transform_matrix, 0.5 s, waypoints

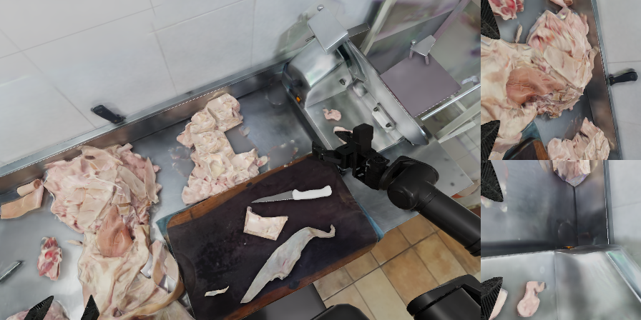R 510 -418 85, 84 3 -54, -1 -100 -7, 90. L 376 424 179, 75 -35 -57, -42 -91 2, 95. Camera 227 33 964, 34 -16 -93, -43 -90 0
right matrix: 0.537 -0.007 0.844 0.510 -0.063 -0.998 0.032 -0.418 0.841 -0.070 -0.536 0.085; gripper: 0.090
left matrix: 0.521 -0.416 0.745 0.376 -0.223 -0.909 -0.351 0.424 0.824 0.017 -0.567 0.179; gripper: 0.095

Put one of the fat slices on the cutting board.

right matrix: 0.542 -0.134 0.830 0.473 -0.075 -0.991 -0.111 -0.521 0.837 -0.002 -0.547 0.076
